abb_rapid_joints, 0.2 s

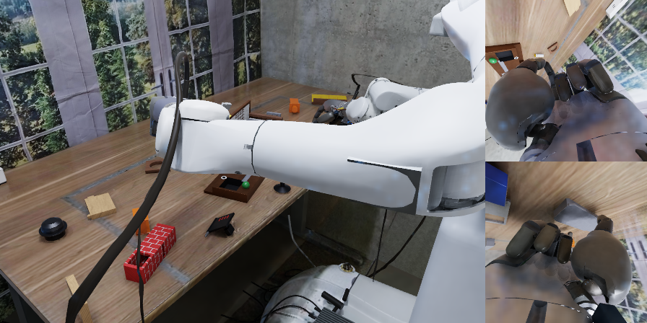R joints -68 -25 -26 -125 8 -72 -59, 456 -287 21, 51 6 -86, -14 99 -1, 68, tips -78 -121 231, -78 -203 231, -38 -144 129, -10 -143 128, 2 -156 117. L joints 93 65 -33 -98 45 -45 13, 456 359 199, 39 -15 -91, 85 -32 42, 0, tips -54 160 214, -56 166 216, -30 148 125, -9 148 127, 6 160 114. Camera -58 863 550, 51 -71 -48, -81 -58 0
T_ROB_R: MoveAbsJ [-68.4,-25.1,-25.9,-125.4,7.9,-71.8,-59.1], vmax, fine, tool0;
T_ROB_R: g_MoveTo 67.6;
T_ROB_R: Set_thumb [-78.4,-121.5,230.7];
T_ROB_R: Set_index [-77.7,-202.9,231.0];
T_ROB_R: Set_middle [-38.3,-143.7,128.7];
T_ROB_R: Set_ring [-10.5,-143.2,128.4];
T_ROB_R: Set_little [1.7,-156.0,117.0];
T_ROB_L: MoveAbsJ [92.8,65.4,-33.0,-97.6,44.7,-45.0,12.7], vmax, fine, tool0;
T_ROB_L: g_MoveTo 0.0;
T_ROB_L: Set_thumb [-54.1,159.8,214.4];
T_ROB_L: Set_index [-55.6,165.8,216.2];
T_ROB_L: Set_middle [-30.3,148.4,124.5];
T_ROB_L: Set_ring [-9.0,148.2,127.0];
T_ROB_L: Set_little [6.4,159.9,113.7];

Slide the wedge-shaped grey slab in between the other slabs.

T_ROB_R: MoveAbsJ [-69.0,-23.0,-25.5,-123.7,4.1,-70.4,-55.3], vmax, fine, tool0;
T_ROB_R: g_MoveTo 37.7;
T_ROB_R: Set_thumb [-74.9,-129.1,230.9];
T_ROB_R: Set_index [-74.2,-195.5,231.3];
T_ROB_R: Set_middle [-38.3,-143.7,128.6];
T_ROB_L: Set_thumb [-54.6,159.1,214.9];
T_ROB_L: Set_index [-55.3,165.1,215.8];
